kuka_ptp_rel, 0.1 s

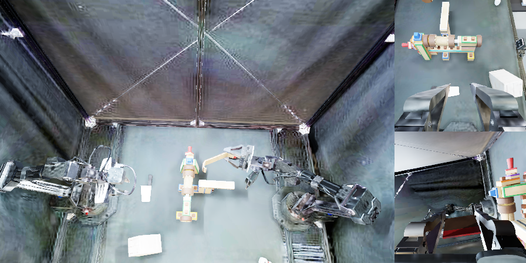R joints -44 -24 57 -51 -42 -38, 167 -128 263, 20 98 -7, -19 -3 -98, 48. L joints -2 -48 24 2 77 -2, 1 254 332, 1 -59 -81, -100 0 -1, 29. Camera -220 6 1246, 44 0 -90, 3 -100 2

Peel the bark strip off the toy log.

R: PTP_REL {A1 -1.24, A2 0.06, A3 0.19, A4 -0.30, A5 -0.18, A6 6.28}
R: GRIP(5.0)
L: GRIP(29.9)
